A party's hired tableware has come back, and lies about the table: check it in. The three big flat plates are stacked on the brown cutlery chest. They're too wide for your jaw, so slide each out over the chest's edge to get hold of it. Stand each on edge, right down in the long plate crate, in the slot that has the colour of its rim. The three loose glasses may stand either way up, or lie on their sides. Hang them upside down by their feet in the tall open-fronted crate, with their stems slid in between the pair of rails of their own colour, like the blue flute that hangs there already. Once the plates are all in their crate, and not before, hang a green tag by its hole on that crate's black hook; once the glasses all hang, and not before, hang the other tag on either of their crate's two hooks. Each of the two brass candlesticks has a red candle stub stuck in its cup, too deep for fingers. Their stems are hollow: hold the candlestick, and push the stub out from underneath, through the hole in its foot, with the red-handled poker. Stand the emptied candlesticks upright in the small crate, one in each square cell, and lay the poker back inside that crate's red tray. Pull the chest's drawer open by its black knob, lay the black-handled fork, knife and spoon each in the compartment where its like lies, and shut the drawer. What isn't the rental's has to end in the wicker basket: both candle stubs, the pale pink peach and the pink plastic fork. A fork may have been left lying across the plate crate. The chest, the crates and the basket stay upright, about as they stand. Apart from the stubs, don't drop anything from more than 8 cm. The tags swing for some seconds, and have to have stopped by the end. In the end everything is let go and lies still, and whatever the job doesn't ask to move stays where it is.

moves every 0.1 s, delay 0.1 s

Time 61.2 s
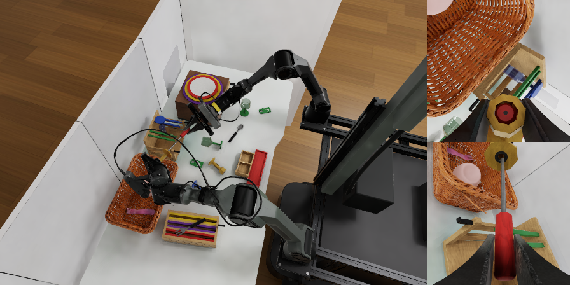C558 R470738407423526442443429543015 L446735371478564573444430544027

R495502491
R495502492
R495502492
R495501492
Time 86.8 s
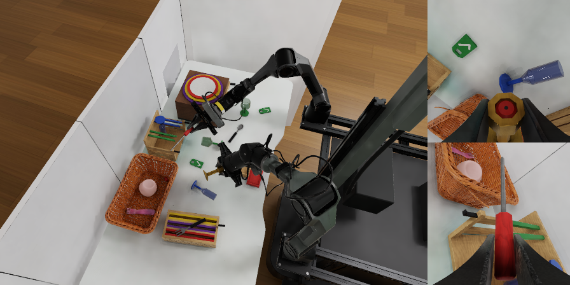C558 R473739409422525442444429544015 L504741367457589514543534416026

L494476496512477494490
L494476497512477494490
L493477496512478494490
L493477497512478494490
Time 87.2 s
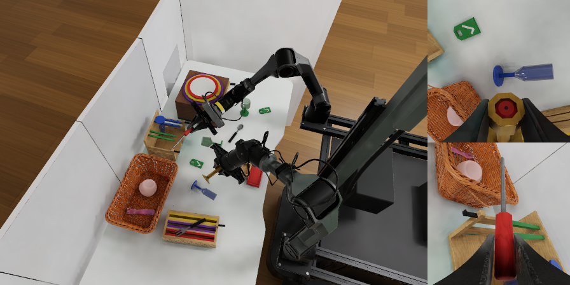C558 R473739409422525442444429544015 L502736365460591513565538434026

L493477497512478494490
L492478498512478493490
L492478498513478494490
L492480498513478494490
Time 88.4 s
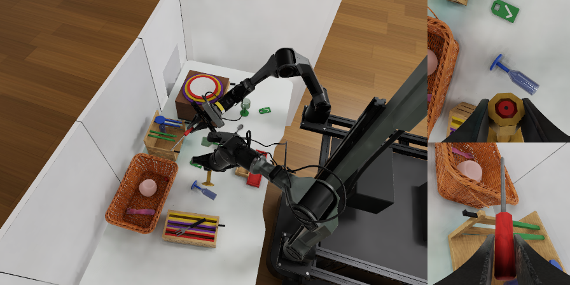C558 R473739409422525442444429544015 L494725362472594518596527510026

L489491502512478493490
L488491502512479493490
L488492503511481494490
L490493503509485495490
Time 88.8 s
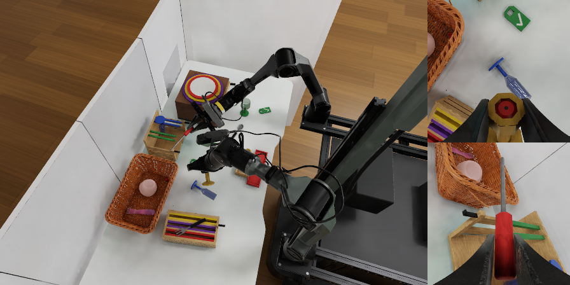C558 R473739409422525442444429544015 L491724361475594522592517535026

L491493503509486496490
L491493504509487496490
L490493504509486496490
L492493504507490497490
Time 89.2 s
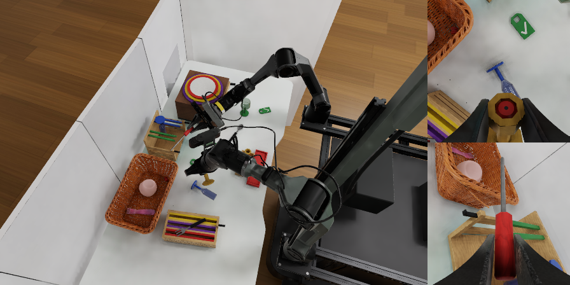C558 R473739409422525442444429544015 L488723361477594525586508551026

L494493504505494499490
L496493504503498501490
L497494503
L498494503
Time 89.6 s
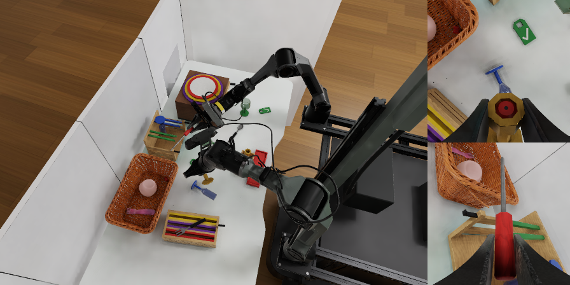C558 R473739409422525442444429544015 L487723361477594526582504557026

L498494503
L498494503
L498495503
L499497502
L499498501
hold
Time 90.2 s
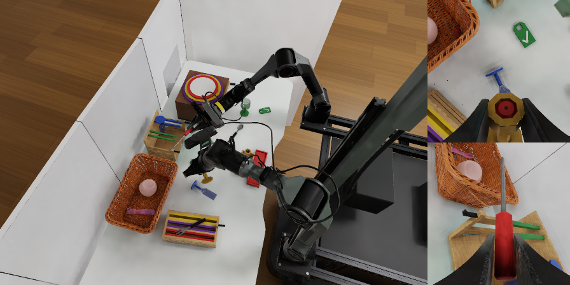C558 R473739409422525442444429544015 L487722362476593527582504557026

hold
L495498500504493498490
L490498501508486495490
L486498501510481492490
L484500501511480491490
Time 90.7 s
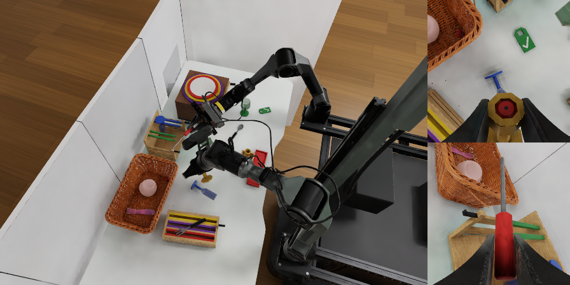C558 R473739409422525442444429544015 L485721362476592530577499564026

L484503501511480491490
L484504501512480490490
L483504502512480491490
L483504502512480491490
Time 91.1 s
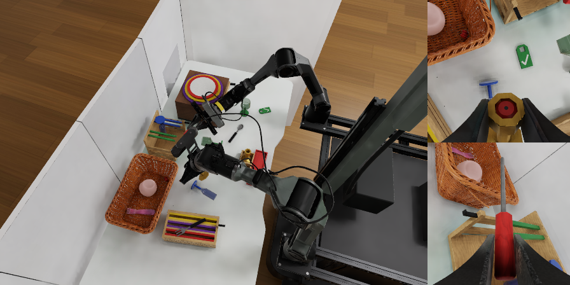C558 R473739409422525442444429544015 L480721362477590536559484579026

L483504502513480491490
L482504502513480490490
L481504502513480490490
L480504502513480490490
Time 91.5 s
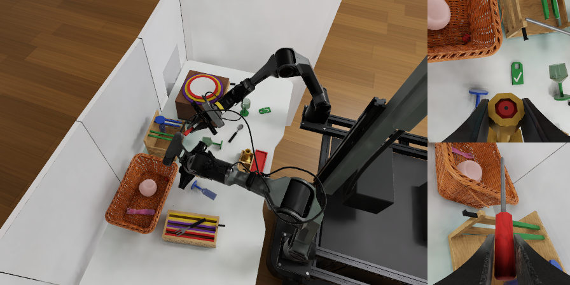C558 R473739409422525442444429544015 L474722362476587543538467587026

L480505501513481490490
L480505501514481490490
L480505501514481490490
L480504501514481490490
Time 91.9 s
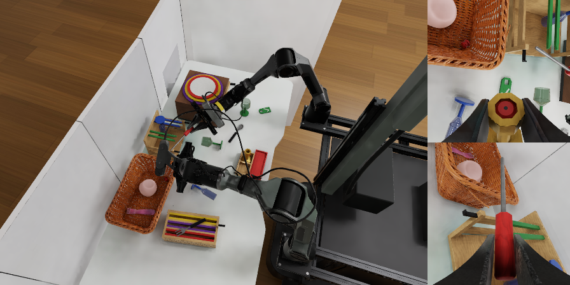C558 R473739409422525442444429544015 L468723363475583550514452587026

L479505500515481490490
L479505500515481490490
L478505499515482490490
L479505499515482490490
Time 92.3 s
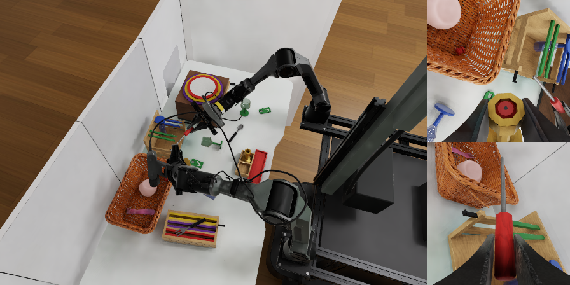C558 R473739409422525442444429544015 L461724362471578556490439579026

L478505499516482490490
L478506499516482489490
L479511506516484490490
L481513512514486491490
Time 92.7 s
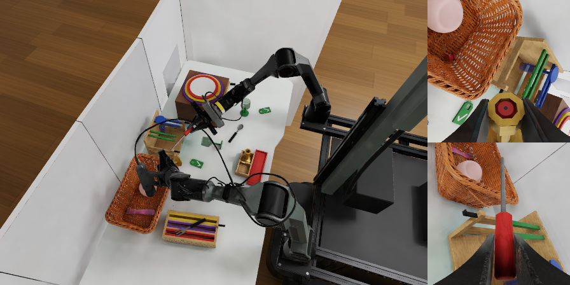C558 R473739409422525442444429544015 L454726362467571562468430563026

L485513513511490493490
L490512514508493494490
L494510514506495496490
L496508513505496497490
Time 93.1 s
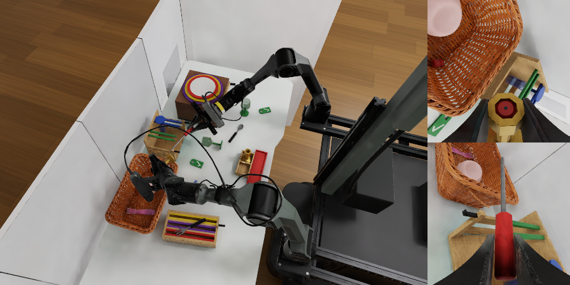C558 R473739409422525442444429544015 L448731364463566565455426550026

L497507512504497497490
L498507511504498497490
L498507510504498497490
L499507510504499497490
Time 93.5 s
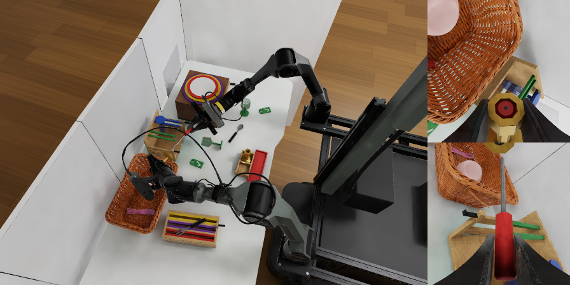C558 R473739409422525442444429544015 L446733366462565566451425545026

L499506510503499498490
L500504509
L502502507
L503501506
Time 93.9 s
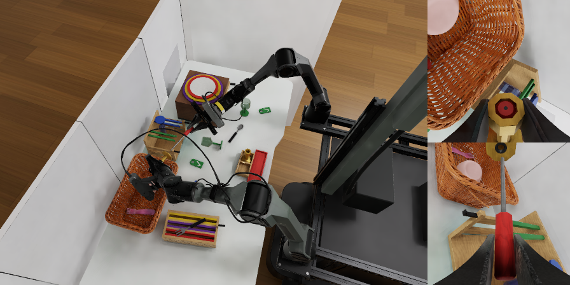C558 R473739409422525442444429544015 L445735368461564566448425542026

L503501505
L503501505
L503501505
L503501505
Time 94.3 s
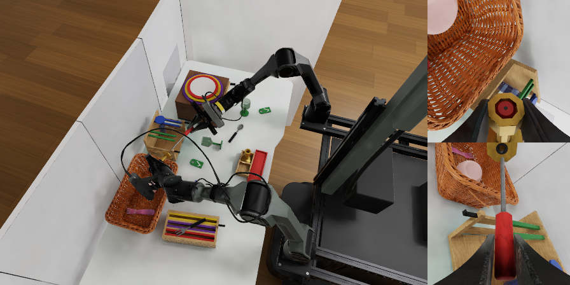C558 R473739409422525442444429544015 L445735368461564567448425541026

L502501503
L502500502
hold
hold
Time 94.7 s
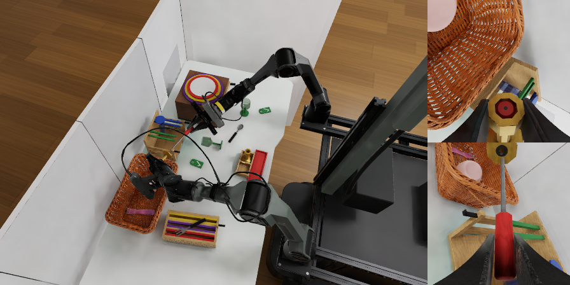C558 R473739409422525442444429544015 L446735369461564567448425541026

R499500499501501500490
R497500497
R497500498501501499490
R498499498
R499500498
R499500498
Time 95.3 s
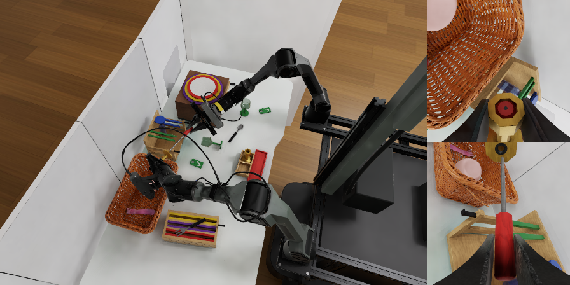C558 R472739409422526443445429544015 L446735369462564567448425541026

R498499496
R497499495
R497500494
R497501494
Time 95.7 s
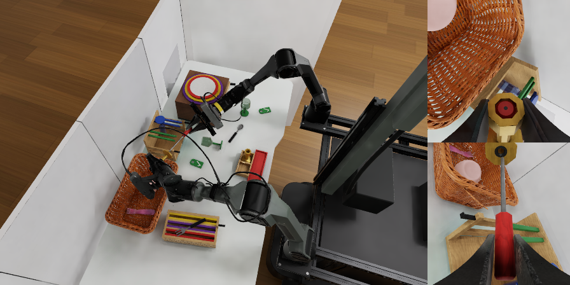C558 R472739408422526443445429543015 L446735369462564567448425541026

R496501495
R496501495
R496501495
R496501495
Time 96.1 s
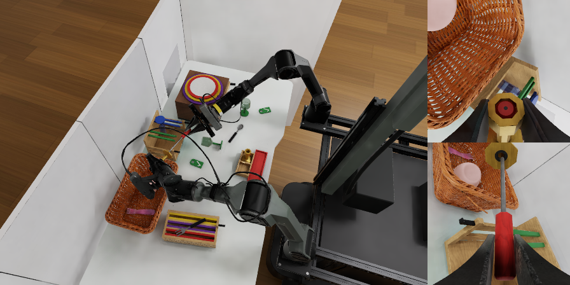C558 R471738406422526443445429543015 L446735369462564567448425541026

R496501495
R496501495
R497501495
R497501495
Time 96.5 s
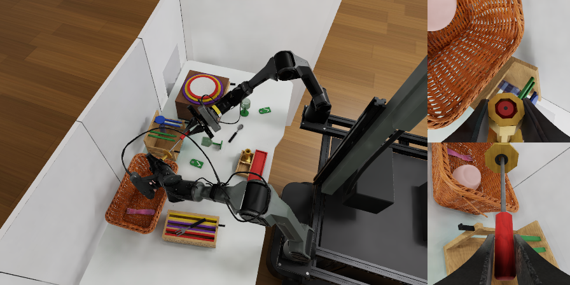C558 R469738404422526443445429543015 L446735369462564567448425541026

R496501495
R496501494
R497501496
R499501498
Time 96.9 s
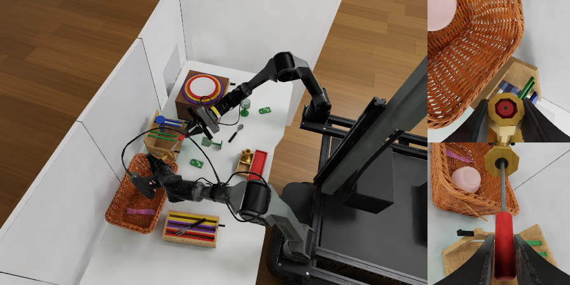C558 R468738402422526443445429543015 L446735369462564567448425541026

hold
R499502501
hold
hold
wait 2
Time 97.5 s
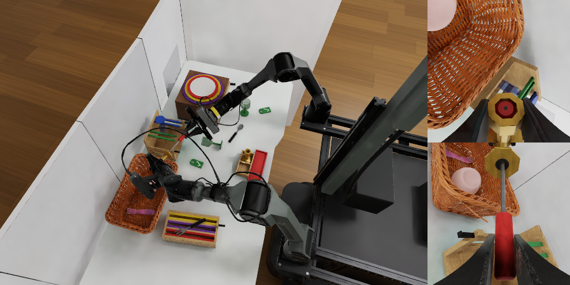C558 R468738402422526443444429543015 L446735369462564567448425541026

hold
R497500496
R494499491
R492498488
R491498487
R491498487
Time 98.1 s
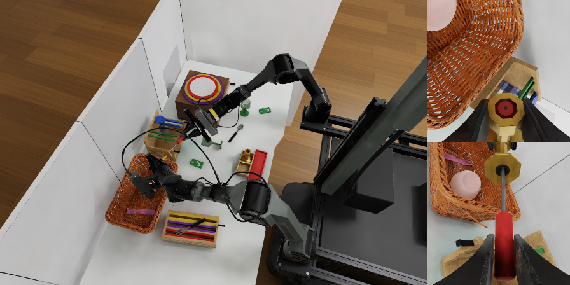C558 R466738399422526443444429543015 L446735369462564567448425541026

R491498487
R492498487
R492498487
R494499492
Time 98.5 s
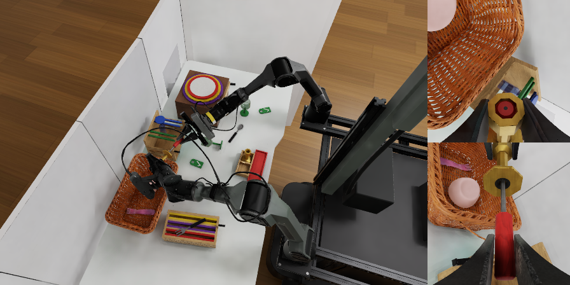C558 R463737394422526443444429543015 L446735369462564567448425541026

R495499493
R495499492
R495499492
R496499494 L502500502
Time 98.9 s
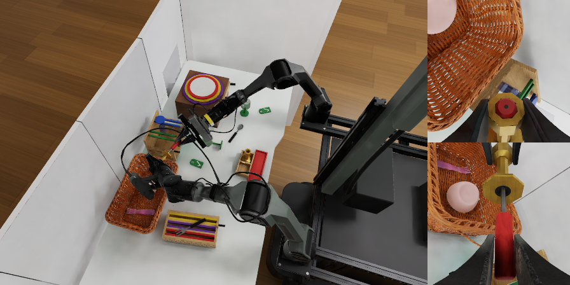C558 R462737392422526443444429543015 L445735368461563567448425541026

R497500495 L501500501
R497500494 L500500500
R496499493
R496499494
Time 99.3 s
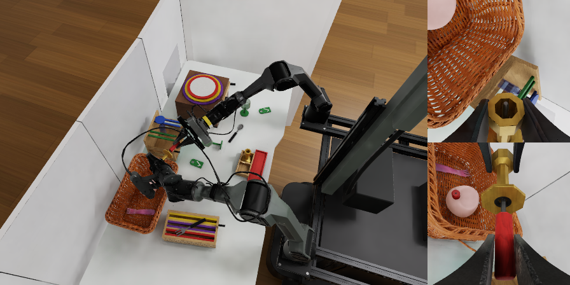C558 R460737389422526443444429543015 L446735369462564567448425542026

R497500497
hold
hold
hold
